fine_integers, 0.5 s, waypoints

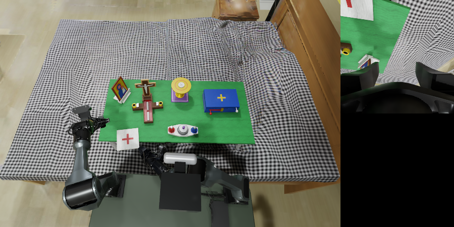R 189 176 303, 64 64 -41, 30 29 91, 34. L 263 399 461, 50 19 -85, -34 94 1, 65. Camera -138 21 1347, 47 1 -88, 5 -100 2
18897,17554,30340,9053,21592,13981,3364,26285,39877,46054,-4423,25468,1396,6518

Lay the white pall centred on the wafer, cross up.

20036,18812,27140,9013,21723,13882,3270,26281,39937,46038,-4426,25443,1409,6640
